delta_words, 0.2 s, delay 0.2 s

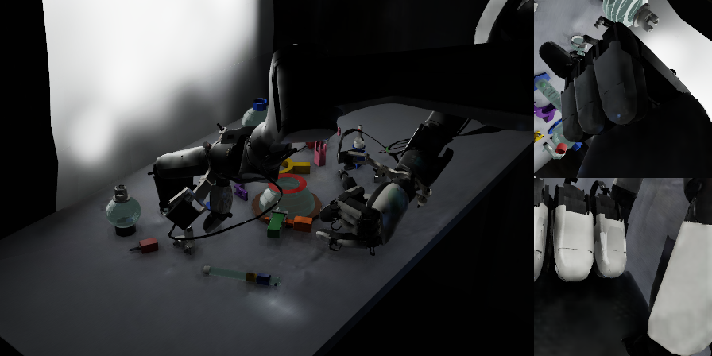R 105 698 1016, -63 76 16, 18 -5 98, 32, tips 43 102 69, 46 45 74, 27 74 5, 40 74 -9, 51 73 -27. L -119 673 996, 26 87 41, -79 -5 61, 34, tips 35 -103 70, 35 -43 71, 12 -75 5, 24 -76 -10, 38 -77 -26. Camera 737, 0 51 86, 100 0 0

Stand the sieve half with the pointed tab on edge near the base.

R right 0 tipaway 0 open 6t500499500i500501500 L left 16 down 18 away 5 cw 3 tipright 1 close 2t500500500i500500500
